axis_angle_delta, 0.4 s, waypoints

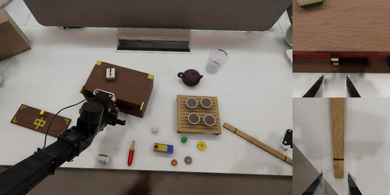R 280 -533 63, 3 5 -100, 86 -50 0, 34. L 429 149 68, 71 -19 -68, -25 -97 0, 28. Camera 154 -3 750, 44 2 -90, 5 -100 0

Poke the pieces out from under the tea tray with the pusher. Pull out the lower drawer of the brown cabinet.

right position: 0.0 0.0 0.0; rotation: -0.79 0.11 -0.61 0.2; gripper: 3.4
left position: 0.3 0.0 0.4; rotation: -0.17 -0.95 0.26 1.3; gripper: 2.8
